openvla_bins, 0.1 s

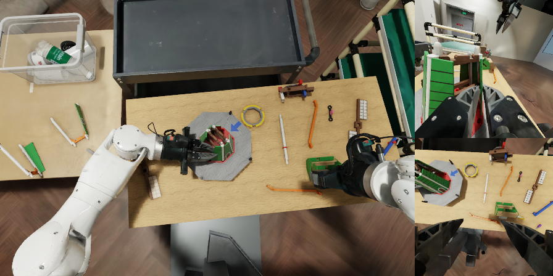R 302 90 591, -9 5 99, 99 -14 10, 75. L 17 48 742, 96 14 24, -3 91 -42, 3. Camera 861, 0 -24 -97

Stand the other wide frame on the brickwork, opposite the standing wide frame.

128 128 128 128 128 128 255 128 129 130 128 128 128 0
